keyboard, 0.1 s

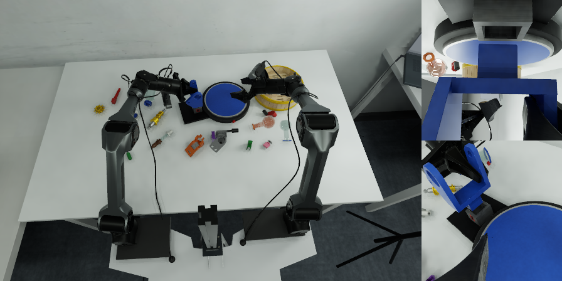R 105 789 655, -82 46 34, 47 21 86, 100. L -84 815 670, 83 50 23, -27 0 96, 9. Camera 924, -1 89 46, 100 1 0

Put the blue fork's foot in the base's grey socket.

L> x9
